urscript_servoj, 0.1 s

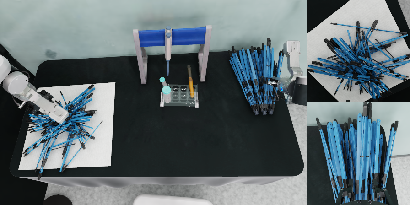R joints 50 50 -51 -70 81 44 -20, 614 -397 105, 64 -2 -77, -5 -100 -2, 40. L joints -120 66 130 -80 2 -15 -74, 455 467 200, 10 16 -98, -87 49 -1, 49. Camera 152 -11 876, 42 10 -90, 3 -100 -9
servoj([0.8642, 0.8770, -0.8906, -1.2173, 1.4117, 0.7642, -0.3418]) # right
rq_move(110) # right
servoj([-2.0869, 1.1535, 2.2764, -1.4047, 0.0267, -0.2555, -1.2862]) # left
rq_move(78) # left

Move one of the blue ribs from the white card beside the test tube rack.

servoj([0.8171, 0.9720, -0.8350, -1.3795, 1.5085, 0.7978, -0.4361]) # right
rq_move(111) # right
servoj([-2.0732, 1.1486, 2.2686, -1.3631, -0.0467, -0.1600, -1.3167]) # left
rq_move(79) # left
